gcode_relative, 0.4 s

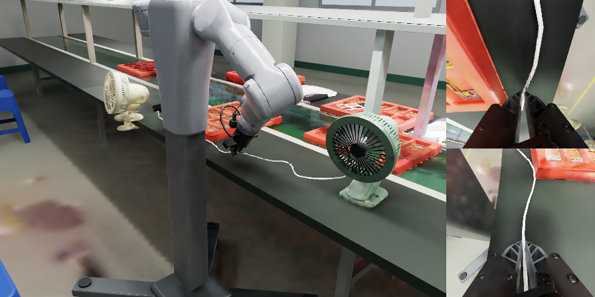R 138 -87 30, 8 53 -85, 100 -2 8, 2. L 135 395 30, 7 42 -91, -99 11 -3, 4. Camera -651 -1021 577, 57 72 -40, 78 -62 0

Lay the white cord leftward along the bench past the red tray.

T1 G91 G1 X-0.2 Y0.0 Z-1.6 A0.0 B0.0 C0.0 S0.0
T2 G91 G1 X-1.3 Y-0.2 Z-5.0 A0.0 B0.0 C0.0 S0.0
